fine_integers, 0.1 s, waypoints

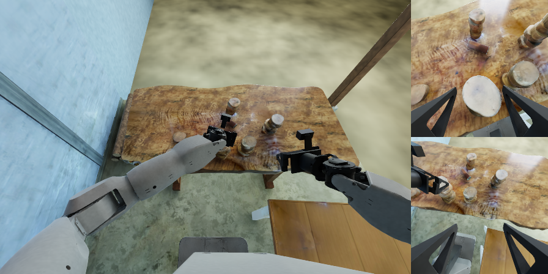R 438 -255 278, 64 10 -76, 18 -98 1, 89. L 610 -22 143, 60 -22 -77, -34 -94 0, 89. Head 0 58. Camera 161 60 849, 53 0 -85, 1 -100 0
43776,-25538,27843,-28923,-2616,-10619,8939,61027,-2202,14332,28047,-4907,10195,8939,0,10168

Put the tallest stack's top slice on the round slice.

43645,-25462,27698,-28964,-2560,-10634,8939,60929,-2390,14413,28087,-4807,10270,8939,0,10204
